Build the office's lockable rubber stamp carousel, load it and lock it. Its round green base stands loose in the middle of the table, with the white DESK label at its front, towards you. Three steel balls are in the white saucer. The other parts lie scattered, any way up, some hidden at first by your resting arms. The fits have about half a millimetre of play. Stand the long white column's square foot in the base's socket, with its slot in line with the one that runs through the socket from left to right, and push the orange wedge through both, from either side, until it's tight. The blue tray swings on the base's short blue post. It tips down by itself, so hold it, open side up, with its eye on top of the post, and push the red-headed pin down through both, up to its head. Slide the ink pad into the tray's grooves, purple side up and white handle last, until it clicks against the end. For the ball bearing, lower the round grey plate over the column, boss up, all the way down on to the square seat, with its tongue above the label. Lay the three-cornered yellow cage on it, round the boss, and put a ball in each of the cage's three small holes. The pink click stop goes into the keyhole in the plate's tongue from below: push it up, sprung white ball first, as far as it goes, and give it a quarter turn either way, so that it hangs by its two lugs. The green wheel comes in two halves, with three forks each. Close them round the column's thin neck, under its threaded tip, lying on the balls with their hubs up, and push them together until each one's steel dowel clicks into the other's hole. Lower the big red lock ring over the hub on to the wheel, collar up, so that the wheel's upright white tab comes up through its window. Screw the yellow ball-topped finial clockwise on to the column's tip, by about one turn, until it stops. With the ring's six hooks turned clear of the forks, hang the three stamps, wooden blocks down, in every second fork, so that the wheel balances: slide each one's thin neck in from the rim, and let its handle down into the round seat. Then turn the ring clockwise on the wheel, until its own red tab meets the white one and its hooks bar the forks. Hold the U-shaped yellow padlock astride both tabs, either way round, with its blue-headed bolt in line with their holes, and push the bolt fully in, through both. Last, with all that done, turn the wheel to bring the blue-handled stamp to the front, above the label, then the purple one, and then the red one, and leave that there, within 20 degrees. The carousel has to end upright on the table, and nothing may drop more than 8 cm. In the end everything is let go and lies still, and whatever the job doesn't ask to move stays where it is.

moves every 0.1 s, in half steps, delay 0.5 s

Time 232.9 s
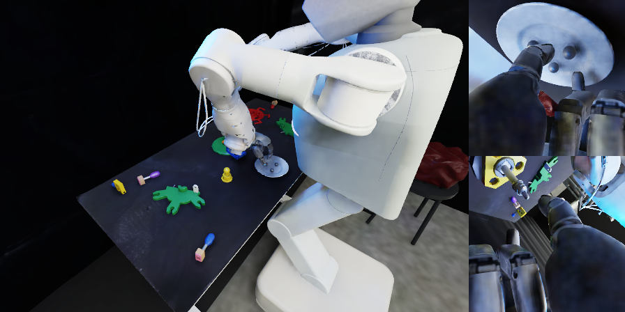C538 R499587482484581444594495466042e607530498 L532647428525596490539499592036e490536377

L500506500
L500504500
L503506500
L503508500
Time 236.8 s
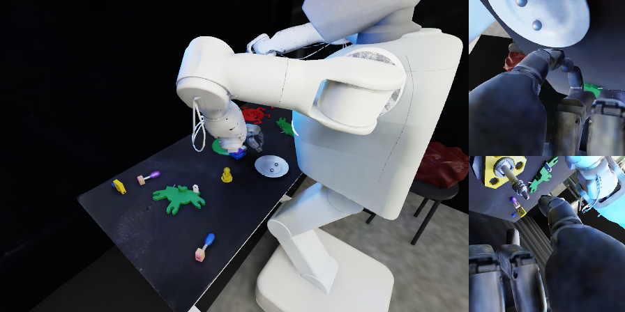C538 R499587482484581444594495466042e607530498 L524634435545589510501489599013e484538358

L427458474509468484490e518508434
L456476482504480491490e513504462
L483492493502492497490e505500486
hold
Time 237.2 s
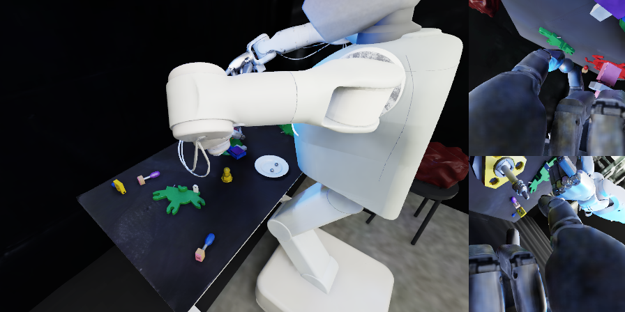C538 R499587482484581444594495466042e607530498 L503619436554575539456485589013e484542335

hold
hold
hold
L497496520502494497490e496504512
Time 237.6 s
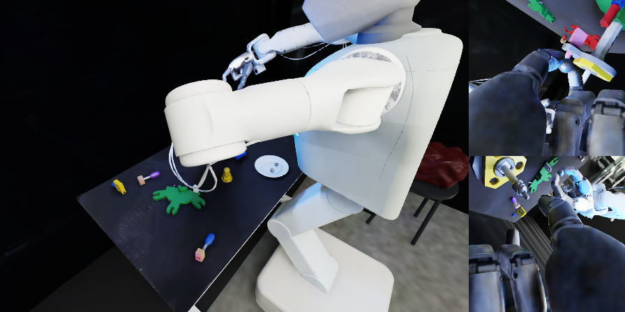C538 R499587482484581444594495466042e607530498 L490612432551567554438485577013e487543322

L496494566509478492490e489518539
L500496609513460482490e483538567
L509500620513450472490e488552581
L516508601509452467490e496556574
L515510561505468474490e502540548
L509506524501488488490e500518520
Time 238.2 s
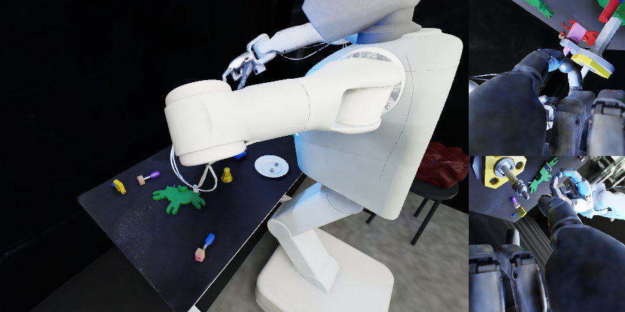C538 R499587482484581444594495466042e607530498 L489611436549565558434485573013e487545325

L501502506
hold
hold
hold
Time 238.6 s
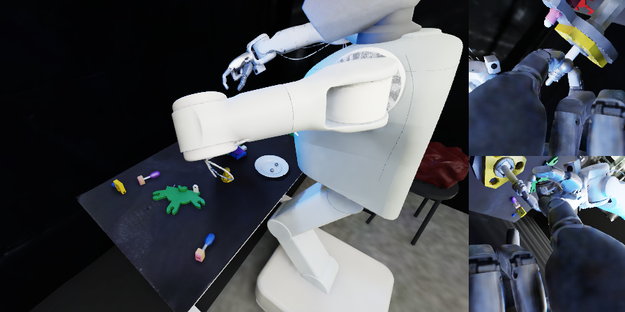C538 R499587482484581444594495466042e607530498 L490611458538551578411495546013e485553338

L502504501
L502506501
L500506500
L500508500
L500506500
L500506500
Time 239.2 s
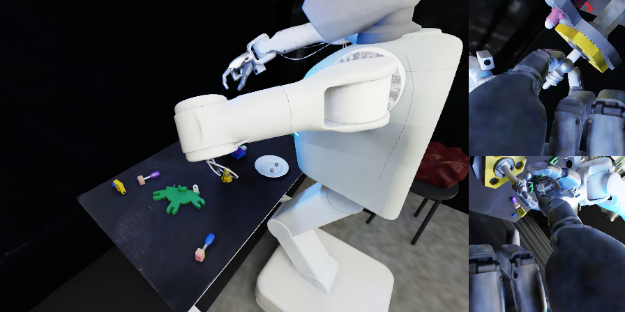C538 R499587482484581444594495466042e607530498 L490612459536549579410498543013e485555340

L500506500
L502506501
L502506501e504514495
L500506500e505514494
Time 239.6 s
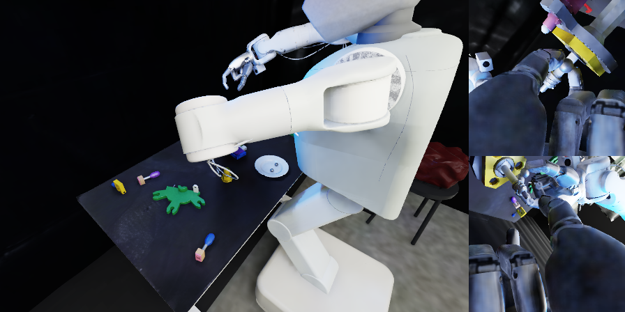C538 R499587482484581444594495466042e607530498 L490613459537549579410498543013e485556341

L500508497
hold
hold
hold
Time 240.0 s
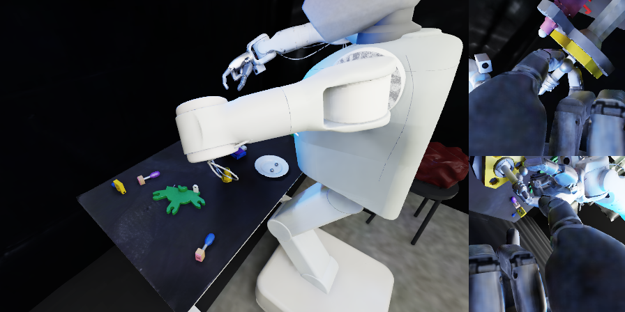C538 R499587482484581444594495466042e607530498 L491614460537549579410497543013e485557341

hold
L500500500500500500514
L500500500500500500512
L500500500500500500509
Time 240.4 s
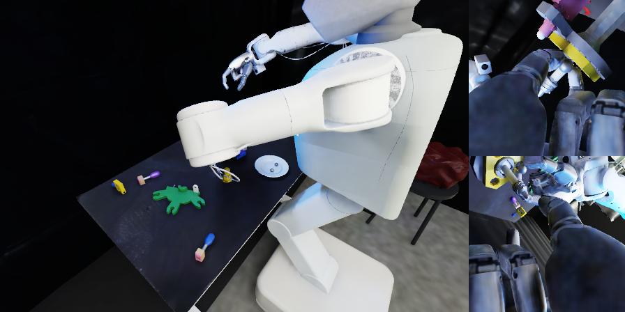C538 R499587482484581444594495466042e607530498 L491615460537549579410498543013e485559340

hold
hold
hold
hold
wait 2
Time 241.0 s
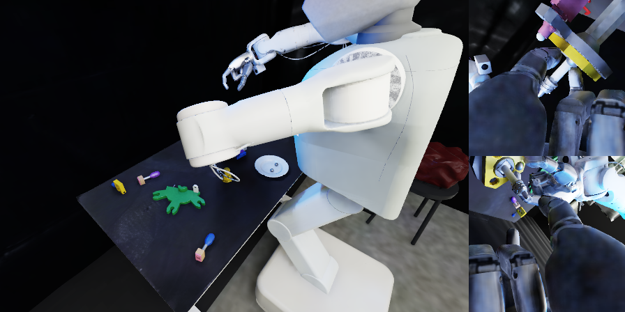C538 R499587482484581444594495466042e607530498 L491615460537549579410498543019e485558340

hold
L494486491
L491472481
L487468478
L487468478
L492482487
L498494496
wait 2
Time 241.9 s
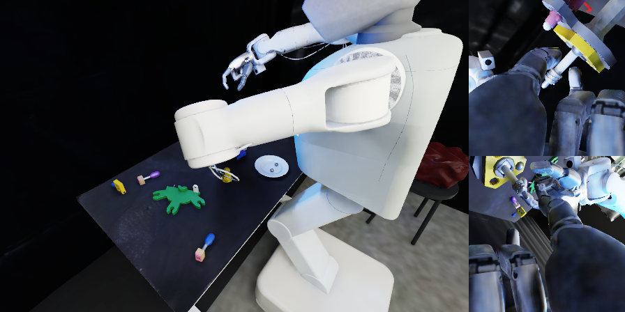C538 R499587482484581444594495466042e607530498 L490611457537549579410498543019e485557337

hold
hold
R520476465509488502496
R541450431517476500500
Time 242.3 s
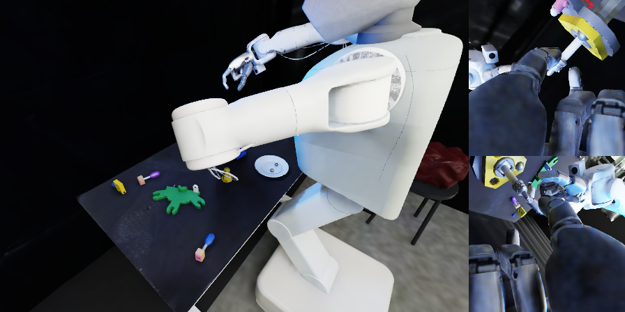C538 R499587482484581444594495466042e607530498 L488608455537549579410498543019e485554334

R544440423519472501495
R544442423520474503500
R526466457512486501500
R506490492
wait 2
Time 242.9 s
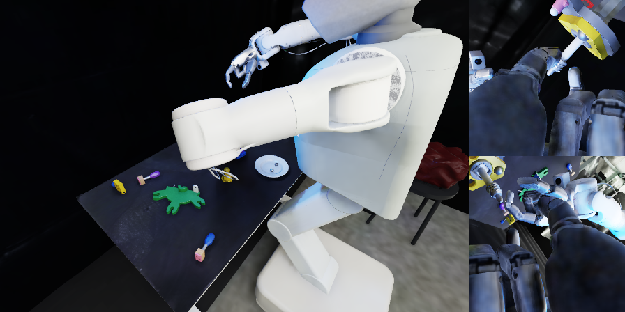C538 R504581472490585449597498477040e611526498 L488608455537549579410498543019e485554334

hold
R502524497504498498500e494506501
R509586482513496492500e480522503
R521656458521492488500e466544505
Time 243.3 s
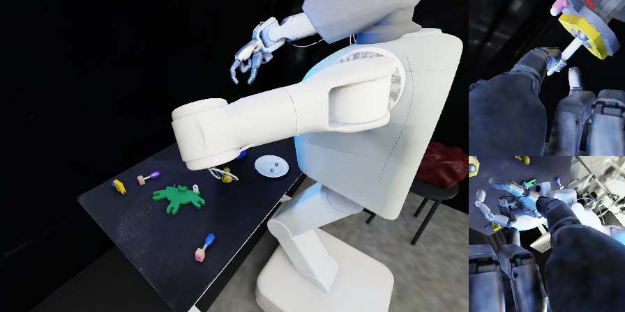C538 R509575464494588454599500486037e614522497 L488608455537549579410498543019e485554334

R541700431525486489500e456566505
R560710401525478493500e453582500
R575692371518474499500e455592494
R583656353508472503500e461594489
R582612354498474509500e472586484
R569570375496482509500e482568484
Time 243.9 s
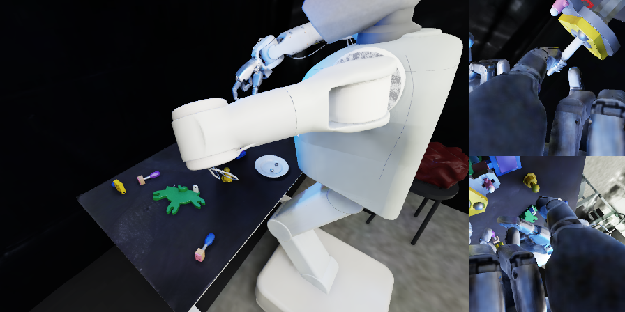C538 R512599458501594465599495490037e609528497 L488608455537549579410498543019e485554334

R544534420494490505500e490542490
R517510470496496502500e498514496
R502500497
hold
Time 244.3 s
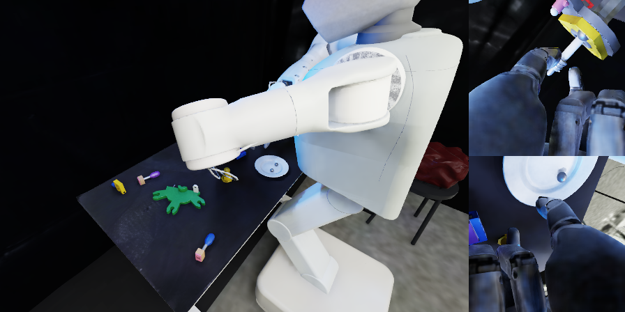C538 R528636431505597476600497509037e601546496 L488608455537549579410498543019e485554334

hold
hold
R500502500
R502506501
